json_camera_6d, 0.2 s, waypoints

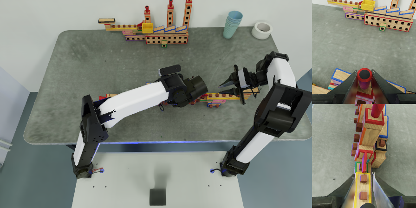R 282 -63 792, -76 23 60, -4 -95 31, 21. L 41 -106 731, -20 -49 85, 96 -25 9, 18. Camera 823, -1 -48 -88
{"right": {"position": [0.282, -0.063, 0.792], "rotation": [-0.644, -0.218, -0.733, -0.036, -0.949, 0.314], "gripper": 0.021}, "left": {"position": [0.041, -0.106, 0.731], "rotation": [-0.168, -0.834, -0.525, 0.964, -0.249, 0.087], "gripper": 0.018}}

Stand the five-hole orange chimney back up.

{"right": {"position": [0.282, -0.062, 0.792], "rotation": [-0.644, -0.219, -0.733, -0.036, -0.949, 0.314], "gripper": 0.021}, "left": {"position": [0.044, -0.106, 0.731], "rotation": [-0.144, -0.831, -0.538, 0.961, -0.246, 0.124], "gripper": 0.000}}
